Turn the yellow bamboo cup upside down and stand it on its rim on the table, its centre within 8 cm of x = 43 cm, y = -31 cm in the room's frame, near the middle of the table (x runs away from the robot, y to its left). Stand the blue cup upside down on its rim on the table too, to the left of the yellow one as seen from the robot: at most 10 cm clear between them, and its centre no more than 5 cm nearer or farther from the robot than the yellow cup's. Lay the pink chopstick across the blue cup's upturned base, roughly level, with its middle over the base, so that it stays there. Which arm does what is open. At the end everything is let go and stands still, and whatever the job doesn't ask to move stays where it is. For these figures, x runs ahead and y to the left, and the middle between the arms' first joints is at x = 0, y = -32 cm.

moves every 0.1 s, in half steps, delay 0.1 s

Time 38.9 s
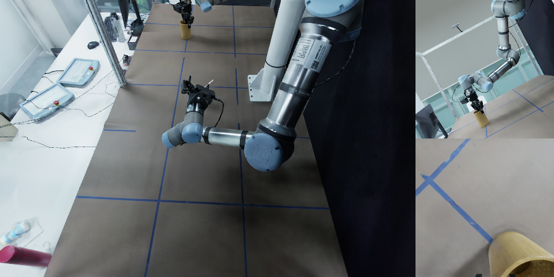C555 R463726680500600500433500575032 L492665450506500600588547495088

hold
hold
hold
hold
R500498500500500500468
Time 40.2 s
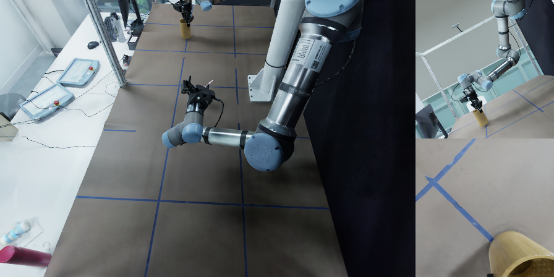C555 R464720678499600499433500574007 L492665450506500600588547495088

R543386384475490527493
R557398349468488535493
R566406325460486540493
R572412311454486542493 L499502518
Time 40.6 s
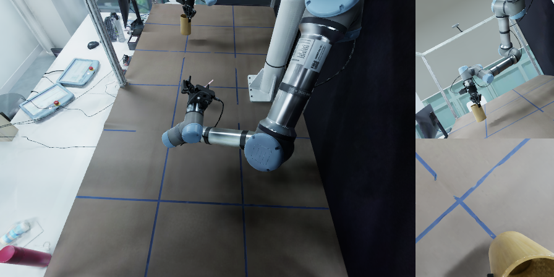C555 R468709667490599491431500572007 L492665450506500600588547495088

R575414304450486540493 L500506536
R577416300442486539493 L499512574
R577416298438484537493 L501516608
R579414298429484531493 L502520644
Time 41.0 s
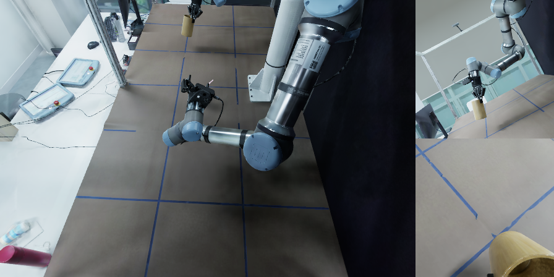C555 R477698640473591467426502567007 L492666455505500600588547495088

R581414298423482527493 L504524672502500498500
R581414300417480520493 L505528692
R583414300413478514493 L505530702
R583416304410474506493 L505532708
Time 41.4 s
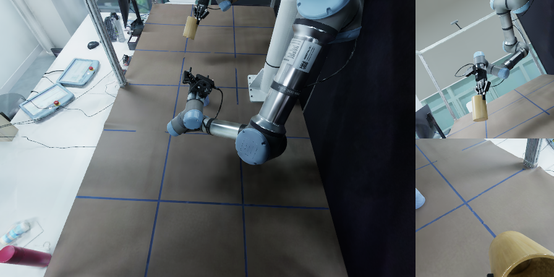C555 R486687616467572439420513559007 L492669476505500600588546495088

R583414304408472500493 L505532710
R582416308406470494493 L505534710
R582416310405468490493 L505532710
R580418314407466486493 L505530692498500498500
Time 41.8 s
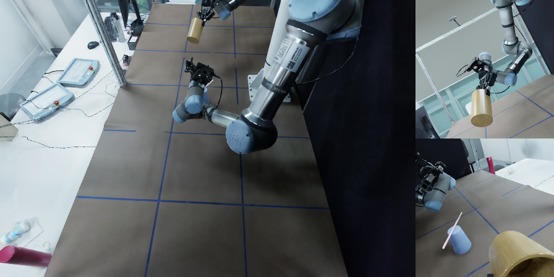C555 R495677592475543413414532540007 L492673501505499600589546495088

R578420314409464484493 L504528676
R564434325425468485493 L504522640
R551448332439474489493 L503518610
R532466362460482492493 L503512572
